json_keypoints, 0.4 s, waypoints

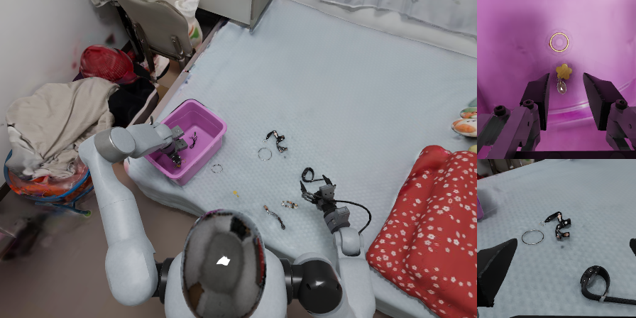R 408 -334 222, 91 27 -31, 28 -96 0, 98. L 550 259 53, 7 -8 -99, -77 -64 0, 33. Camera -29 -13 1337, 42 -2 -91, 1 -100 2
{"right": {"points": [299.0, -365.9, 259.5, 392.0, -277.2, 222.2, 425.0, -390.9, 221.9]}, "left": {"points": [542.2, 269.2, 172.7, 529.7, 242.3, 53.4, 570.8, 276.2, 53.4]}}

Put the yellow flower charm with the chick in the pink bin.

{"left": {"points": [520.5, 227.6, 315.8, 519.3, 196.5, 196.8, 548.1, 242.0, 196.8]}}
